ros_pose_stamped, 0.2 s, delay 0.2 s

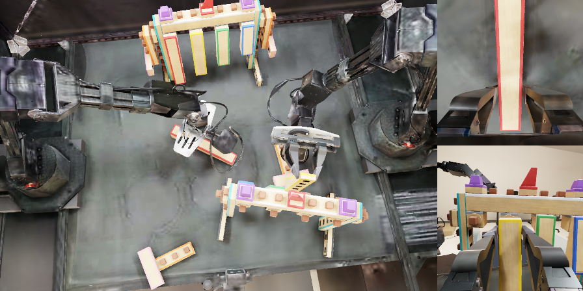R -119 -170 203, -95 23 23, 24 97 4, 31. L 53 70 25, 0 2 -100, -84 54 1, 31. Camera -273 25 910, 32 -2 -95, -11 -99 -1
right_pose: {position: {x: -0.1191, y: -0.1695, z: 0.2026}, orientation: {x: -0.060, y: -0.617, z: -0.109, w: 0.777}}
right_gripper: {position: 0.0312}
left_pose: {position: {x: 0.0534, y: 0.0698, z: 0.0249}, orientation: {x: -0.478, y: 0.878, z: 0.007, w: 0.004}}
left_gripper: {position: 0.0310}

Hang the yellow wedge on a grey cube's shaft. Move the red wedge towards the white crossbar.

right_pose: {position: {x: -0.1361, y: -0.1713, z: 0.2018}, orientation: {x: -0.078, y: -0.604, z: -0.106, w: 0.786}}
right_gripper: {position: 0.0000}
left_pose: {position: {x: 0.0546, y: 0.0623, z: 0.0193}, orientation: {x: -0.476, y: 0.879, z: -0.001, w: -0.002}}
left_gripper: {position: 0.0000}
